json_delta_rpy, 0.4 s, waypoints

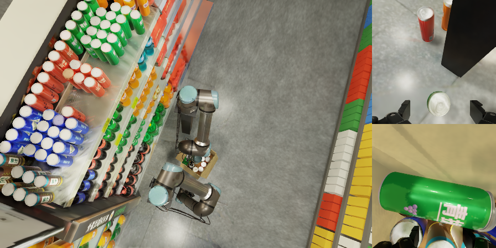R -145 -13 176, 14 -1 -99, -9 -100 0, 65. L -169 295 236, 30 22 -93, 60 -80 0, 87. Camera -128 179 2610, 6 -21 -98, -96 -27 0

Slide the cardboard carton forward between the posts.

{"right": {"position": {"x": 7.0, "y": -3.3, "z": 0.1}, "rotation": {"roll": -0.2, "pitch": -0.3, "yaw": -0.4}, "grip": 0.74}, "left": {"rotation": {"roll": 0.0, "pitch": -0.1, "yaw": -0.1}}}
